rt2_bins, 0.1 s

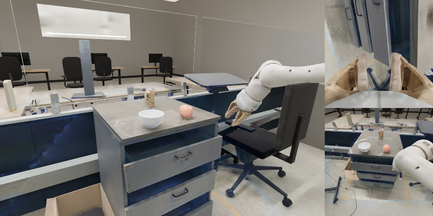R 478 -121 54, 53 3 -85, 83 -23 51, 38. Camera 51 634 350, 75 -60 -28, -62 -78 1

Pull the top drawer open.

0 129 131 125 127 126 128 201
